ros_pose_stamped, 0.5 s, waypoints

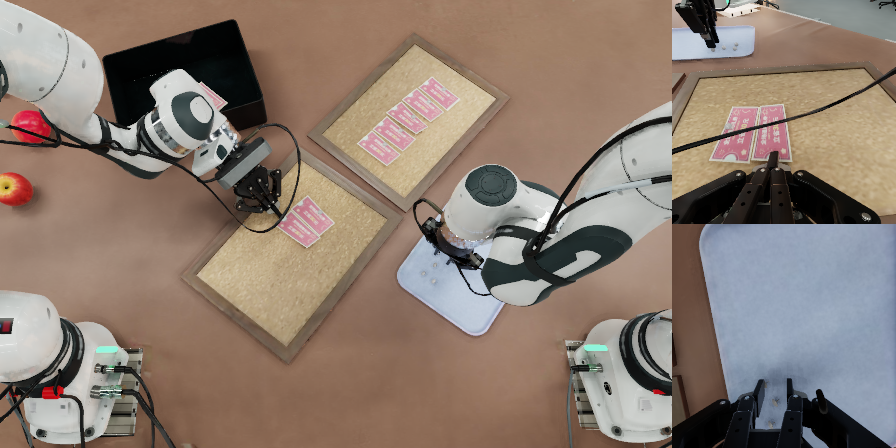R 203 -202 23, -1 0 -100, -68 -73 0, 29. L 299 151 19, -54 -55 -64, -71 70 0, 0. Camera -91 12 1038, 34 1 -94, 0 -100 -1
right_pose: {position: {x: 0.2033, y: -0.2017, z: 0.0234}, orientation: {x: 0.930, y: -0.368, z: -0.003, w: 0.001}}
right_gripper: {position: 0.0291}
left_pose: {position: {x: 0.2993, y: 0.1512, z: 0.0194}, orientation: {x: 0.349, y: -0.836, z: 0.163, w: 0.390}}
left_gripper: {position: 0.0000}

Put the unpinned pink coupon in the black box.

right_pose: {position: {x: 0.2044, y: -0.2031, z: 0.0278}, orientation: {x: 0.930, y: -0.367, z: 0.000, w: 0.000}}
right_gripper: {position: 0.0287}
left_pose: {position: {x: 0.2990, y: 0.1513, z: 0.0197}, orientation: {x: 0.349, y: -0.836, z: 0.161, w: 0.391}}
